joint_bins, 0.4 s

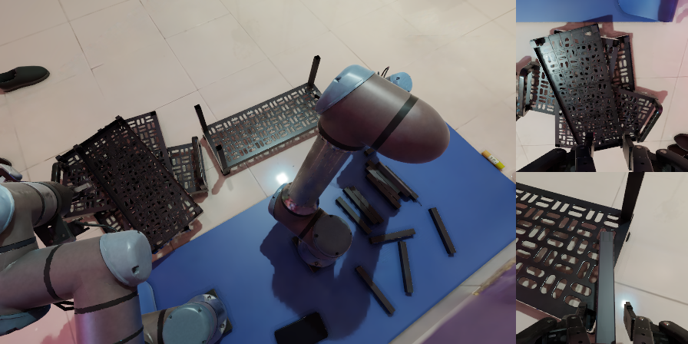R joints 18 -72 118 -138 -60 94, 418 -629 78, 48 14 -87, 28 -96 0, 45. L joints 71 -126 112 -102 -80 -15, 377 290 421, 45 2 -89, 1 100 3, 36. Camera -2 24 1003, 34 -20 -92, -51 -86 0

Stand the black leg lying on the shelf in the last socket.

128 128 128 128 128 128 16 128 128 128 128 128 128 106
